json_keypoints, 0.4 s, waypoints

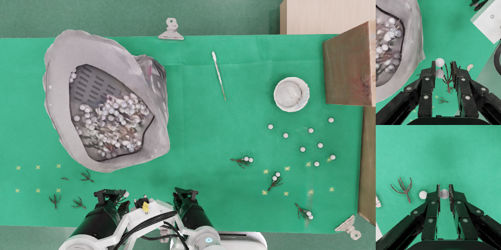R 340 202 47, 14 33 -93, 94 -35 2, 13. L 390 308 251, 3 3 -100, -94 -33 -4, 23. Camera 625 126 889, -10 6 -99, 2 -100 -6
{"right": {"points": [322.3, 162.1, 158.7, 324.4, 207.7, 46.6, 354.9, 196.4, 47.3]}, "left": {"points": [386.9, 304.9, 371.0, 369.9, 301.2, 250.3, 410.6, 315.4, 251.9]}}

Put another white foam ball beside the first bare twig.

{"right": {"points": [295.1, 186.5, 132.1, 300.3, 231.5, 20.5, 319.5, 225.9, 20.9]}, "left": {"points": [386.7, 305.1, 370.9, 379.4, 304.9, 250.6, 400.6, 312.3, 251.4]}}
